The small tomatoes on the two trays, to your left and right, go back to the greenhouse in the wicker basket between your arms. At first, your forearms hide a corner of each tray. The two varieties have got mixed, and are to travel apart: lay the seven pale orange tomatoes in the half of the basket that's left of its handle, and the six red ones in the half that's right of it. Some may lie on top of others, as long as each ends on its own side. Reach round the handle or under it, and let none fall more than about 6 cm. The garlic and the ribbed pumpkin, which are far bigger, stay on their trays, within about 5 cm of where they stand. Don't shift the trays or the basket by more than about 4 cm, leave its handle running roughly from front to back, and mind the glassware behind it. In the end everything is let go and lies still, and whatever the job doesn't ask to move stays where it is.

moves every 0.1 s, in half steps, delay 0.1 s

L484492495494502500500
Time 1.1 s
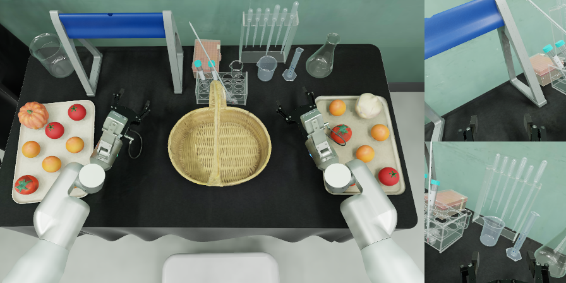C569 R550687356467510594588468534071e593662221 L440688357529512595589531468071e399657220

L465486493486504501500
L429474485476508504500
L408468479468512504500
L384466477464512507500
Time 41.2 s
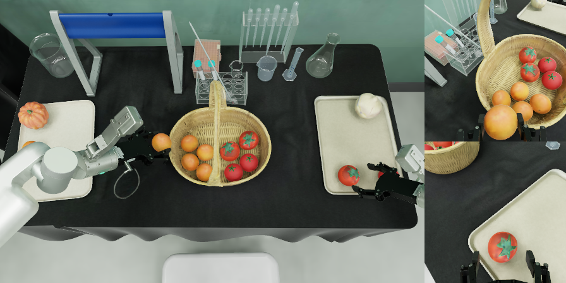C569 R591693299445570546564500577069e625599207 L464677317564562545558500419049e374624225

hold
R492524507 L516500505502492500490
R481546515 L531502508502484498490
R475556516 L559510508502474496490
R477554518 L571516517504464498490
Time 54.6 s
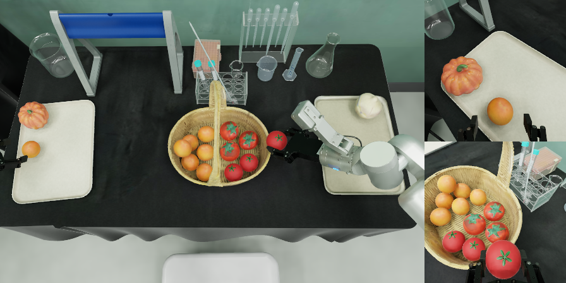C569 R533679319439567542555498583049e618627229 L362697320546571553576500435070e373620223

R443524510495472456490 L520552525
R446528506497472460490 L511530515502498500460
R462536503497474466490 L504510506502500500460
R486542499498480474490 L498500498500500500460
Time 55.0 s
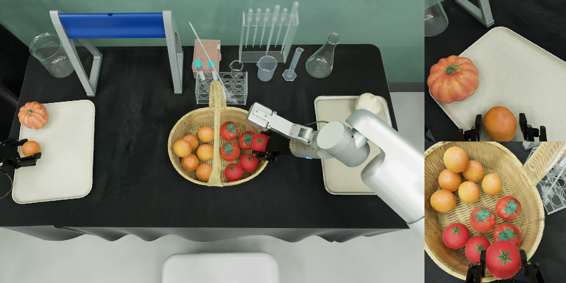C569 R524687319456585529536487593049e611631243 L364703323546571554576501435048e375626227

R494540496499486482490 L498500498498500500460
R500524498499494490514 L498502498498500500460
R500508498498498498510 L498502500500498500460
R502500502500500500508
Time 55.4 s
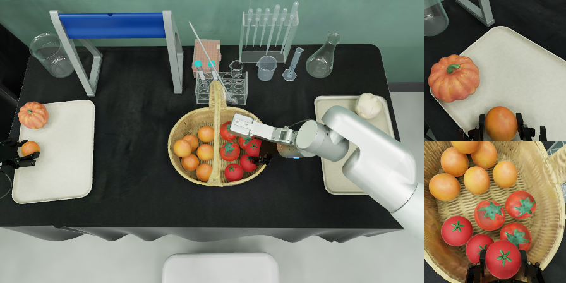C569 R523692318461588526529485595058e607630249 L364703323545571554576500435047e375626227

hold
hold
hold
L502478496
L502454494
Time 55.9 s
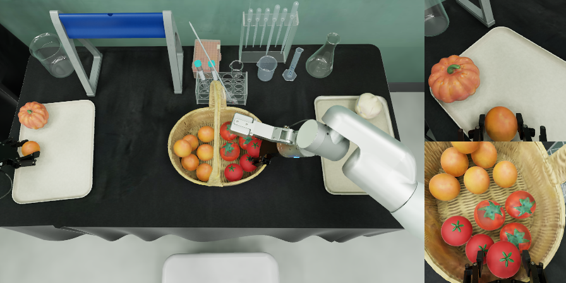C569 R523692318461588526529485595058e608630248 L365703323546571554577499436047e374623225

R502484500500502504500 L522422494502502502490
R504470500503504508500 L546406493
R519454507503512518500 L587414489502510500490
R531446506504518526500 L618430489504514498490
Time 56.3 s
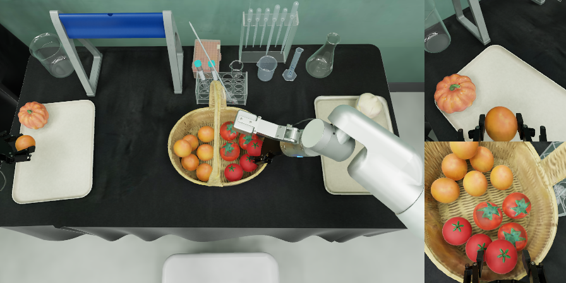C569 R524686318455585528533487593058e611629244 L374685322546570554576501435047e370612217

R557450512504522532500 L640452493504514496490
R569458513505522534500 L644466493502512498490
R576478524501516518512 L650478495504512496490
R568490529498506504512 L652482497504514496490
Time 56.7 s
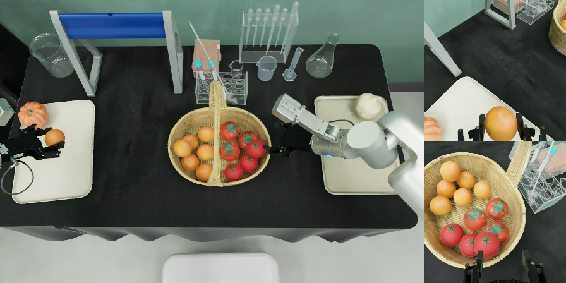C569 R536677322443573537547492588063e617626234 L402677322552568552571501429047e369604214

R551494532500502500507 L654490498504512494490
R540494531 L657486504506512494490
R519498515 L655490502506514494490
R504500506 L655488504508512493490
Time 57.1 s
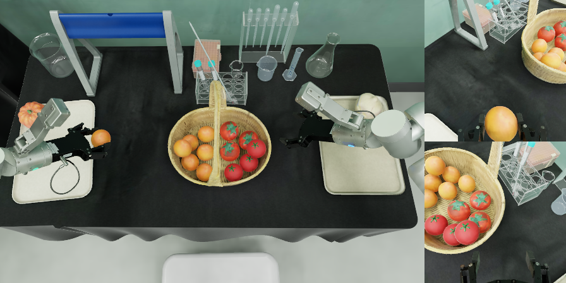C569 R544676327444573538549492587070e618624233 L433677321558566549564500423047e370611217

L649492503506510494490
L642492499506512494490
L606492500506508496490
L578492500504506496490
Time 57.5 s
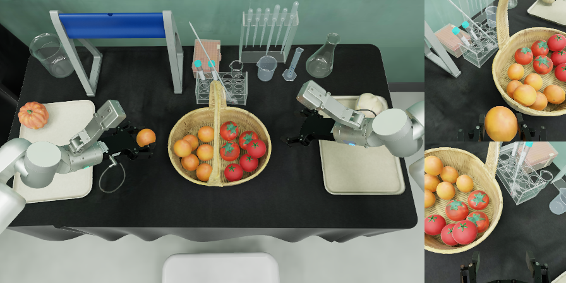C569 R544676327444573538548492587070e618624233 L459677321562563547559501420047e374624223

L538494501
L514494503
L500496504
L500496504
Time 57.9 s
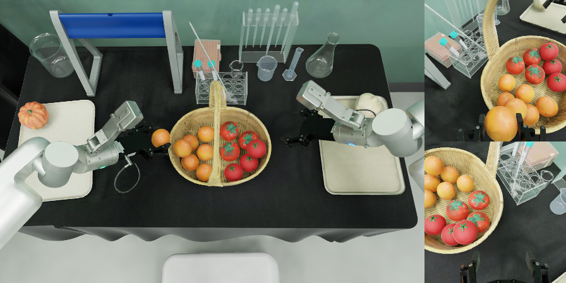C569 R544676327444573538548492587070e618625233 L464677321563562546558501419047e376628226

L502496502
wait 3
L521502508498500500490
L541504517498498502490
L574516527496496504490
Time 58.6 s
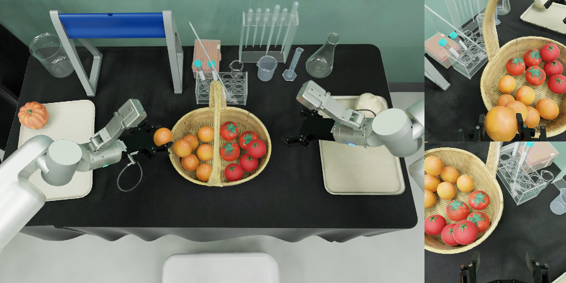C569 R544676327444573538548492587070e618625233 L467677323562563546559501419047e380632230

L597530531494494506490
L594542519494496504490
L575548508496498504490
L544550503
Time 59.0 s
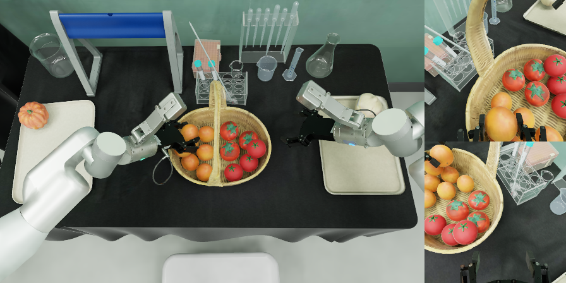C569 R544676327444573538548492587070e618625233 L484686327557568547562501422047e390642239

L530544498496500502490
L512526499498498502514
L504510496498498500510
L498504498500500500508
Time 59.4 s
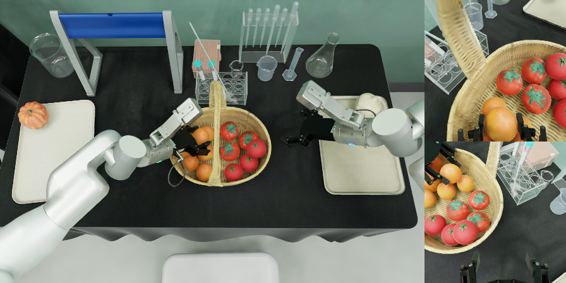C569 R544676327444573538548492587070e618625233 L488691327556569546563501422056e394646241

hold
L498504498
L498504498
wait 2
L487486493
L475472488
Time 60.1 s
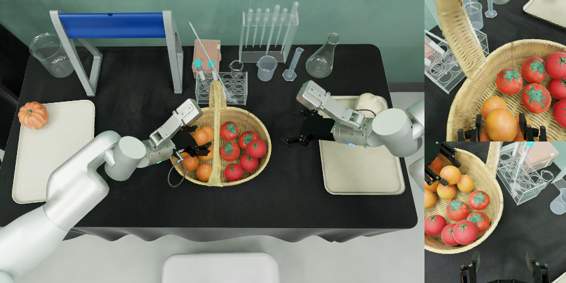C569 R544676327444573538548492587070e618625233 L487691326556569546563501422056e392644239

L445452482504502498500
L422440476504504496500
L402446479504502496500
L396452482506502496500
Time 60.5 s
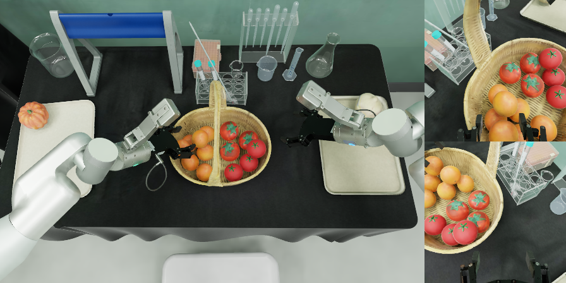C569 R544676327444573538548492587070e618625233 L473680322560566546561500420056e382636232

L410472499502502498514
L425484518500500500514
L446490532502498500509
L457492539
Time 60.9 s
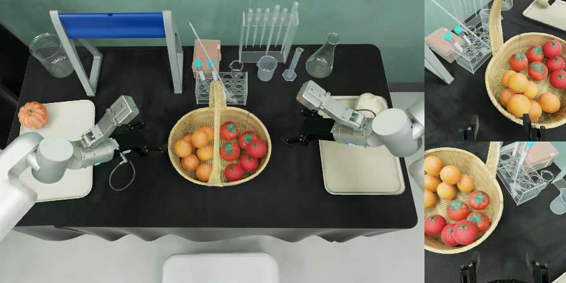C569 R544676327444573538548492587070e618625233 L458676323561565545560500420069e375626226

L478494524
L495496510
L502496502
L502496502
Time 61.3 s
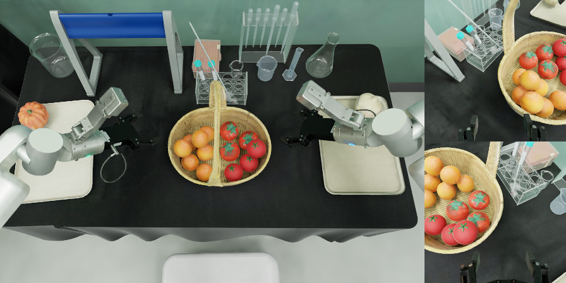C569 R544676327444573538548492587070e618625233 L455675326561564546560500420070e375626227

L502496502
hold
hold
hold
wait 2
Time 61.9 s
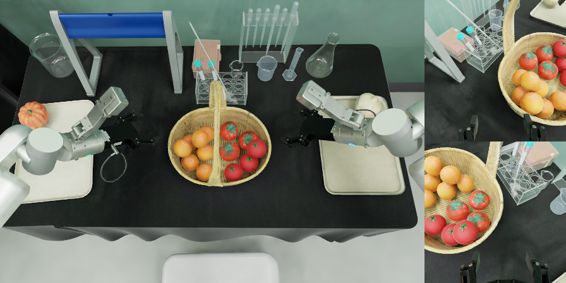C569 R544676327444573538548492587070e618625233 L455675327561564546560500420070e375626227

hold
hold
hold
hold
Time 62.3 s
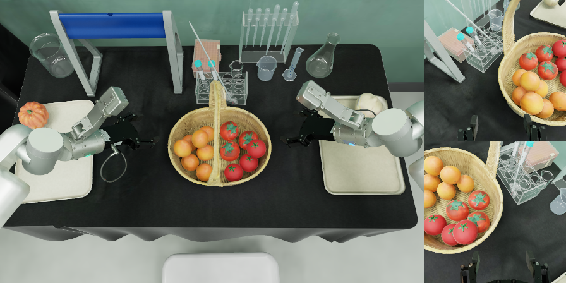C569 R544676327444573538548492587070e618625233 L455675327561564546560500420070e375626227

hold
hold
hold
hold
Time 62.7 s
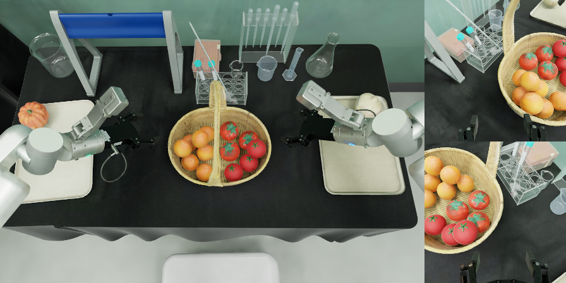C569 R544676327444573538548492587070e618625233 L455675327561564546560500420070e375626227

done
